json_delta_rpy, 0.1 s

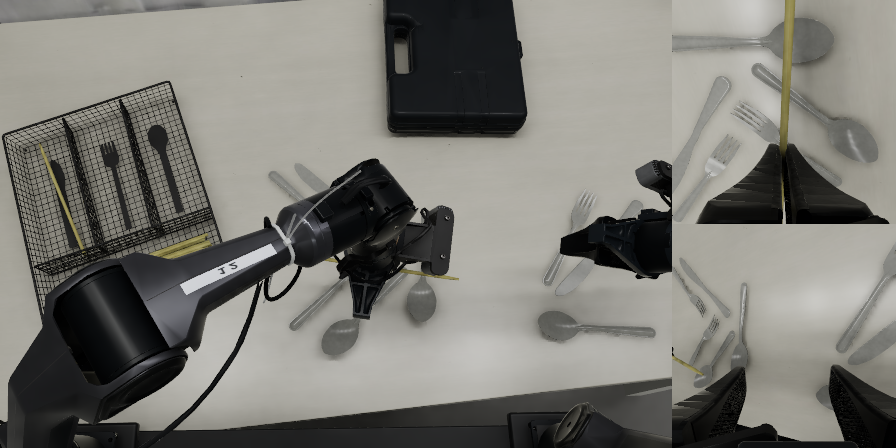R 234 -331 145, 24 49 -84, -5 -85 -52, 59. L 233 -65 103, 3 -5 -100, -98 19 -4, 4. Camera -2 0 849, 37 -3 -93, -3 -100 2

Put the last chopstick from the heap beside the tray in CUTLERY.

{"right": {"grip": 0.60}, "left": {"position": {"x": 0.5, "y": 0.3, "z": 0.0}, "grip": 0.00}}
